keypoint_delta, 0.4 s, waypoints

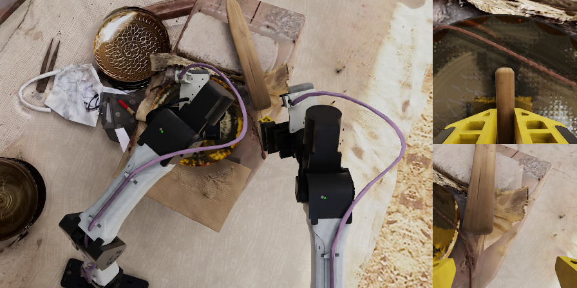R 140 1077 380, -19 65 74, 97 1 24, 79. L -37 1156 414, 8 85 52, 100 -8 -3, 13. Camera 1468, 0 96 29, 100 0 0

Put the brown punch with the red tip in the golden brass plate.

R500500500495500499504500501 L500499500486500504512497503
